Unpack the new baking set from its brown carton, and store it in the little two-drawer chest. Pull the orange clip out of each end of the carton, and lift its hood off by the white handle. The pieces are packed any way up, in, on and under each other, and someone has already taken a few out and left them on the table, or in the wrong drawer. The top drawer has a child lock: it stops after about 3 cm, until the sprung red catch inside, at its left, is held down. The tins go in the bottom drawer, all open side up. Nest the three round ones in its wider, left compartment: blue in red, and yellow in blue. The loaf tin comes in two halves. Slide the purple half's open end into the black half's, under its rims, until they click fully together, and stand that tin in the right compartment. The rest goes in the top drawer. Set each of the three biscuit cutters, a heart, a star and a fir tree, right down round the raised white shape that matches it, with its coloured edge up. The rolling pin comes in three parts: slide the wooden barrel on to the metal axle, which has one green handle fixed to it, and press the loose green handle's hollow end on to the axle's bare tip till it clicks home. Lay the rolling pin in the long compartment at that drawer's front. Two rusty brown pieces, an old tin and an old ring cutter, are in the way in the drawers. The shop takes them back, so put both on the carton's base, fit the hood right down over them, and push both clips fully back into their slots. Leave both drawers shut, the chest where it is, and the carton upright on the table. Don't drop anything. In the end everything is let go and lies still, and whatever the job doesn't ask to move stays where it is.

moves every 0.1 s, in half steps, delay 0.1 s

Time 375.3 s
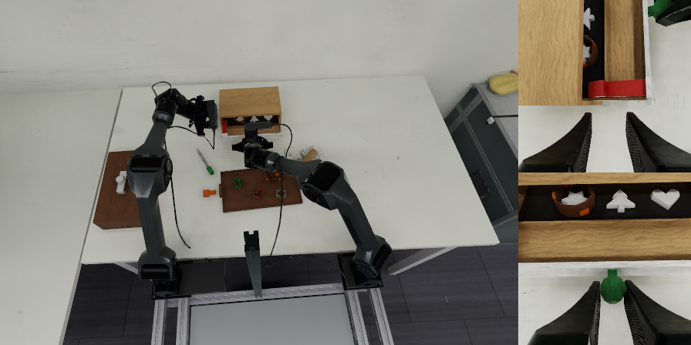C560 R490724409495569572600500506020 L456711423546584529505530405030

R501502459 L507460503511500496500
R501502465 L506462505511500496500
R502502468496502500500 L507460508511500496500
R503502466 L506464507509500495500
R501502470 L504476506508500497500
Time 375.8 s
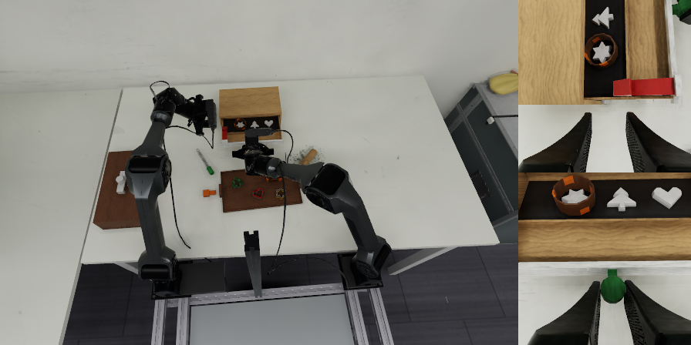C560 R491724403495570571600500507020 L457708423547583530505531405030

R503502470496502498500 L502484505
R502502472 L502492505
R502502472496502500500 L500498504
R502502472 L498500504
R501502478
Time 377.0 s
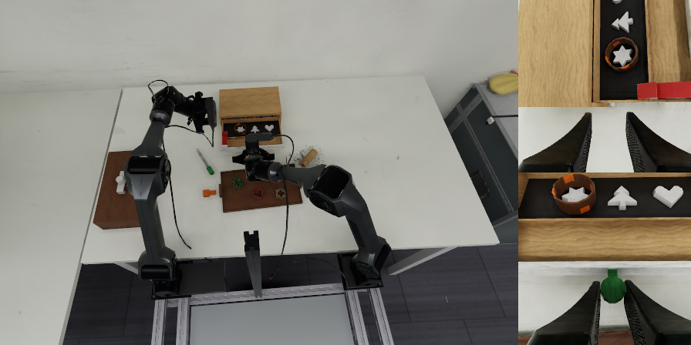C560 R491724398495571570600500507020 L457706423547582532505534406030

R502500496
hold
hold
hold
hold
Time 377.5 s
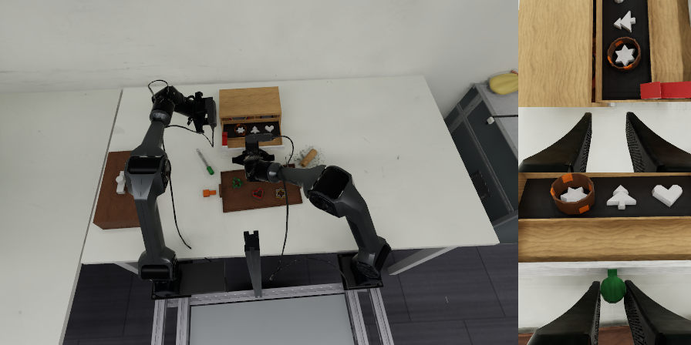C560 R491724397496572570600500506020 L457706423547582532505534406030

hold
R500500500498500499514 L510502498494486499513
R500500500498500499513 L519502498488470497513
R499500502501500498508 L527502495485460495518
R496498505 L529502494485458495512
R496472494 L528504496485458495516
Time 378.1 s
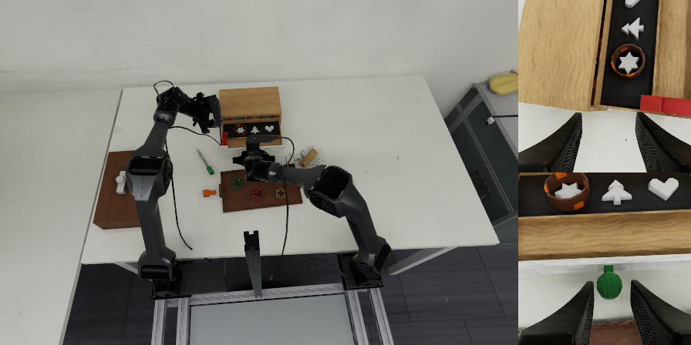C560 R492725397497573569600501503032 L461705423544583535522528407053

R497446483 L526506497485458495511
R502442463499492497509 L524506496486458496515
R502450444495486496509 L524506496486458496510
R507484428491478496520 L524506496486458496515
R511514419488474492516 L524506496486458496510
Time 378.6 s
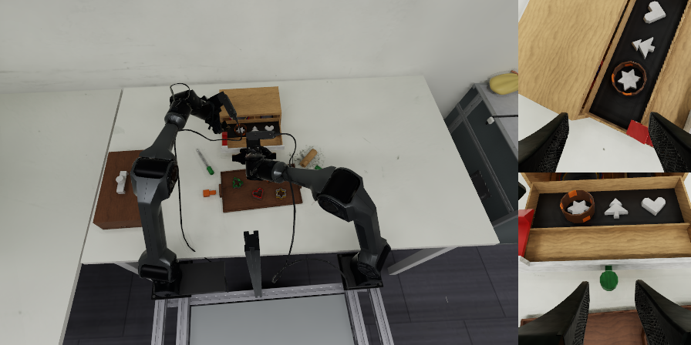C560 R493714390494573568600501507048 L467706422536585538548518414077

R510530416485472493524 L524506496486458496515
R503534418485470495517 L524506496486456496510
R501532417486468496523 L524508496486456496512
R501530417486468496516 L525506498486456496508
R504530416486468496518 L523508502486458496505
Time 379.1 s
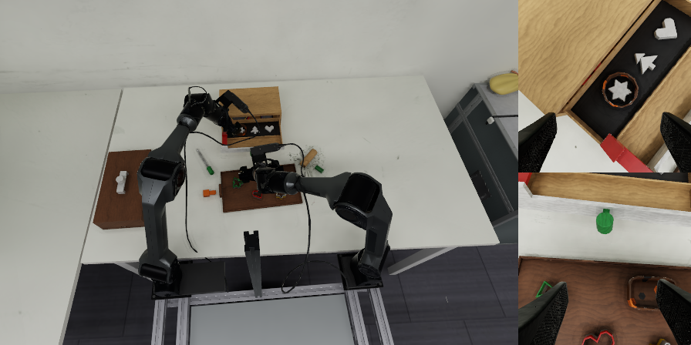C560 R497719375487579560597498523085 L473707421528588539572508431098

R504530416486468498511 L522516501486458496500
R505530412486468498505 L521524497484458497500
R504530409486466498500 L522528495482454496500
R501522436489476499500 L514522498487468499500
R494514464496484500500 L504514500493482501500
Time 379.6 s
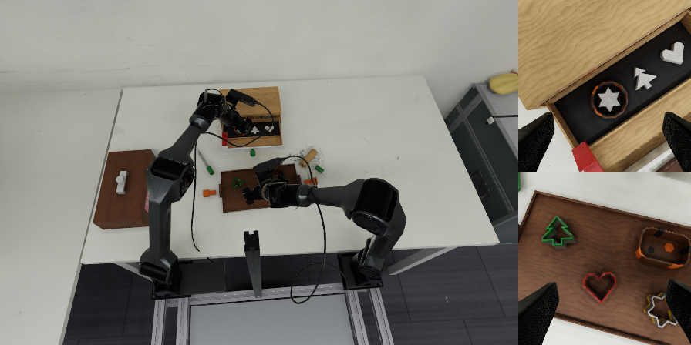C560 R499723360480584550592499539096 L478709421521590538587500451099

R492508483497490501500 L497508501497494503500
R493506490499494502500 L497506503
R495506491500494500500 L497506503
R495506491 L497506503
R496504494 L497506501
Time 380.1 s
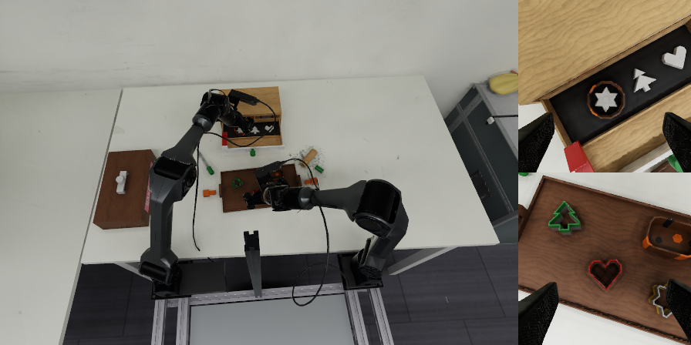C560 R499724358478585548591500542096 L478710421520591537590499456099

R497502497 L498504499
hold
hold
hold
hold
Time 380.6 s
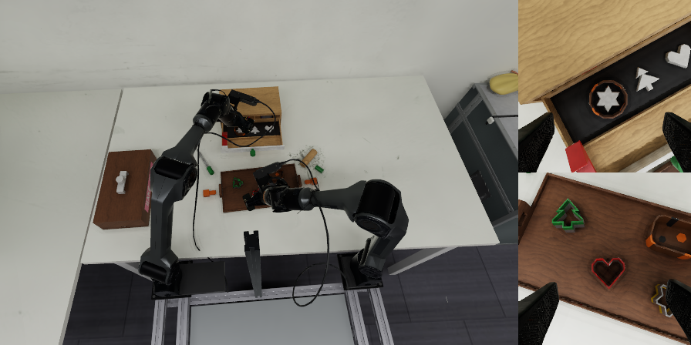C560 R499724357477585548590500543096 L478711421519591537590499456099

R493518510500500500494 L505518509500500500492
R487532518500498500494 L509532515499500502492
R486536520497500501488 L509536518501500503485
R489536524497502501488 L509532518502500501485
R489528524499504502488 L509524519503500499485
R487524523501504503488 L509518519505500498485
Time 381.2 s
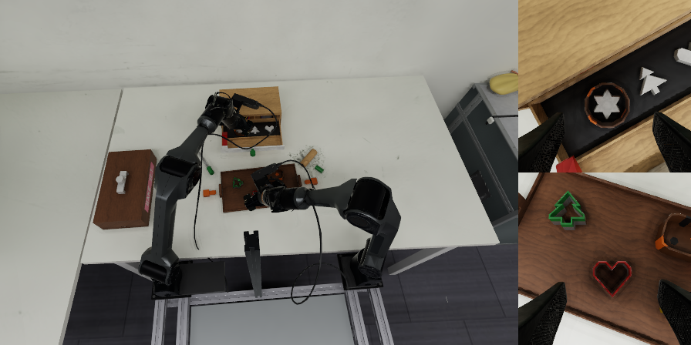C560 R497730359477585547589499546077 L479718422517592535590500456075

R491516520501504503488 L506512516505500498487
R492514518501504503488 L505508513505500498493
R492512518499504502489 L506510511
R492514518499504502493 L506514511
R493514519 L505514513
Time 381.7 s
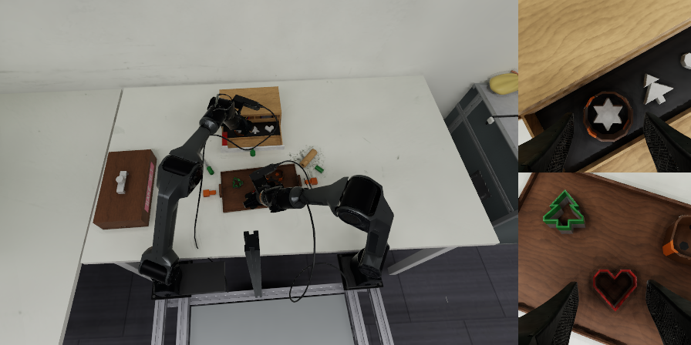C560 R496733361476585547589499546059 L480721424517592536590500456063

R494514517 L505510513
R495508515 L504504511
R496504514 L502498510
R497502512 L503496508
R498500510 L501496507
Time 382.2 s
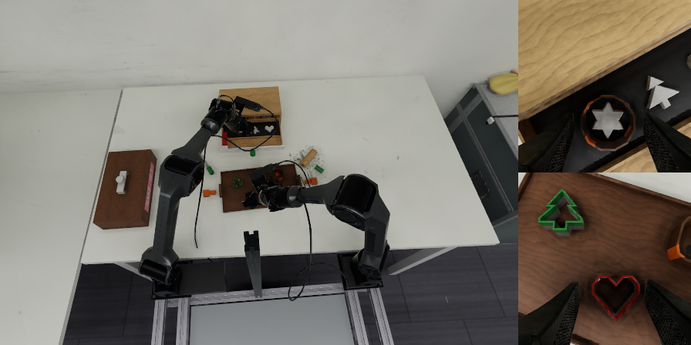C560 R495735362476585547589499546057 L480723425517592536590500456063

R498500510 L501496507
R498500510 L501496507
R500500509 L502498505
R500502504
hold
hold
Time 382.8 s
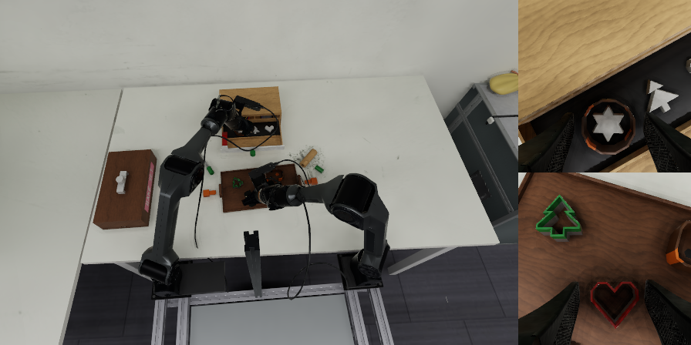C560 R495735363476585547589500545057 L481722426518591537590500456063

hold
hold
R500500500500500500492 L500500500500500500492
R502500501500500500492 L500500500500500500492
R500500500500500500485 L500500500500500500485
R500500500500500500485 L500500500500500500485
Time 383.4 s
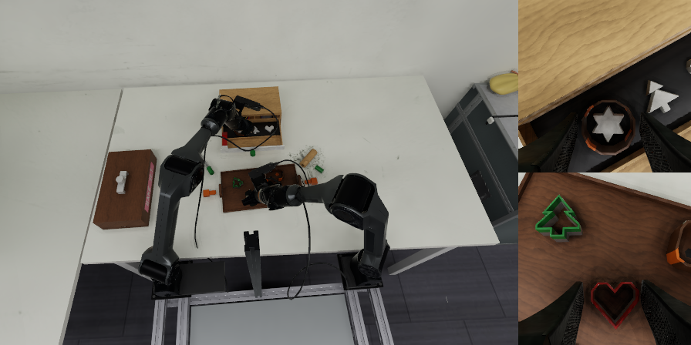C560 R495735363476585547590500545048 L481722426518591537590500456053

R500500500500500500485 L500500500500500500485
R500500500500500500485 L500500500500500500485
R500500500500500500492 L500500500500500500492
R500500500500500500492 L498500499500500500492
R500500500500500500492 L500500500500500500492
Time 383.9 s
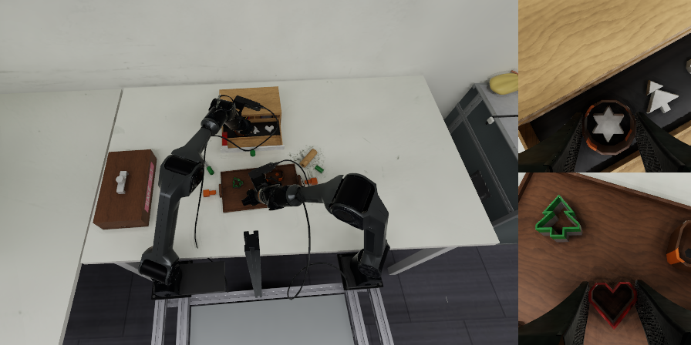C560 R495735363476585547590500545040 L481722426518591537590500456046

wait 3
R502486496 L497486497
R504472495 L494472493
R505460494500502500490 L493460490
R503450493 L492448490
R512438503503508499490 L481432478503498497490
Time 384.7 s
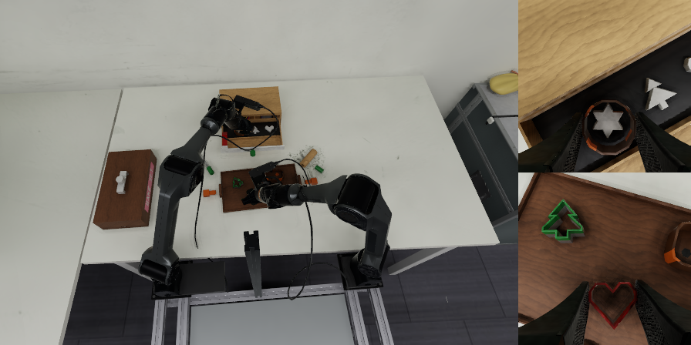C560 R495731363476585547590502543040 L480720425518591537590500456046

R517428510501512498490 L473422468505496498490
R522432532501514498490 L465424455503496497490
R525440551501512498490 L458432452503494497490
R529454571501514498490 L452446447503494497490
R528462579499514497490 L449454443506494496490
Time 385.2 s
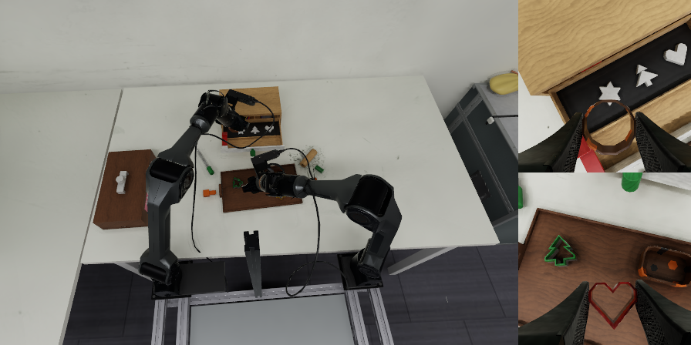C560 R497719371480584550594502535040 L475706417518590540590501457046

R525470584499514497490 L449466439506494496490
R524480586499512497490 L448474436506494496490
R522488585497512497490 L448486436504494495490
R522490587497512497490 L448496436504496495490
R517490587497512497490 L450510437506496496490
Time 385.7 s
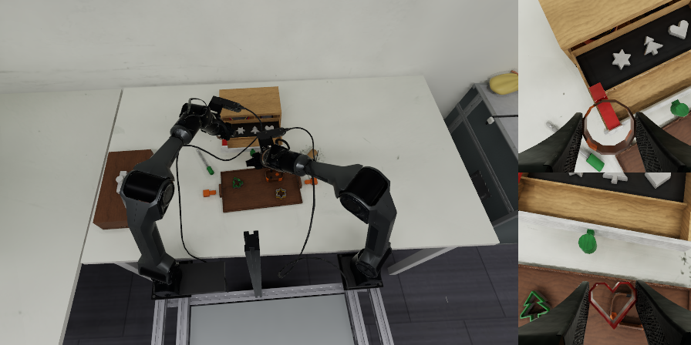C560 R502714390485584552597501525040 L464701404518588543592500461046

R519492588499512497490 L451518440506496496490
R517494587499512497490 L480528442503496497490
R516496589499514497490 L509532442
R514496588497514497490 L537534444499498497490
R513496587496512498490 L550534444498500499490
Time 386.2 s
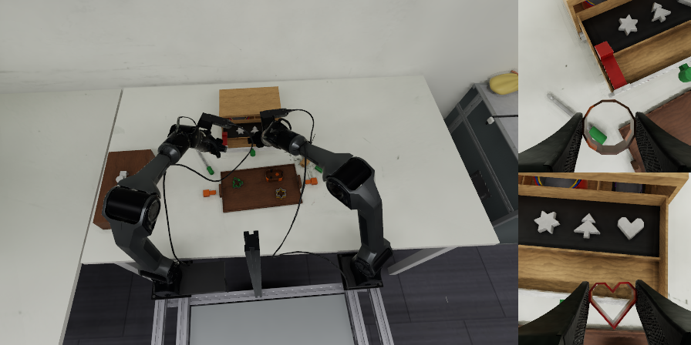C560 R504713410491584554599501515040 L461707392518588545593500463046

R512496585496512498490 L554534446497500501490
R510496584496512498490 L556534445497500501490
R507518565496510498490 L556534445497500501490
R506540549496506498490 L554534446497500501490
R504536524 L554534446497500501490
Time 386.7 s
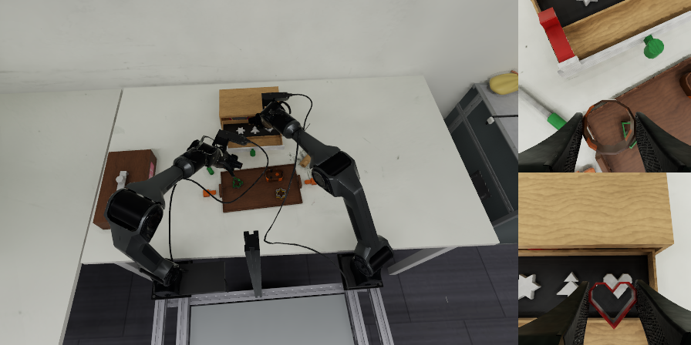C560 R505714426496584554600501506040 L472714382518589543592500462046

R500522509 L555534444496500500490
L555536444495500502490
R496492498 L554540446495500502490
R497492497 L553546443494500504490
R500494496 L553548443494500504490
